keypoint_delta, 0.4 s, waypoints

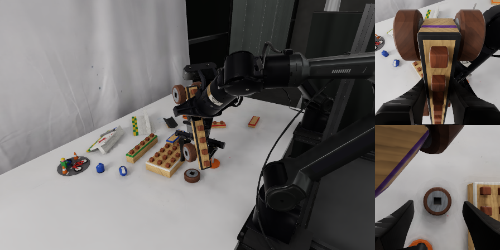R 20 434 579, -23 87 -44, -89 0 46, 69. L 23 258 543, -32 68 66, 90 0 44, 31. Camera 497, 0 47 88, 100 0 0

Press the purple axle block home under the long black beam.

R497519496505499498496500501 L500500500472500486528500514
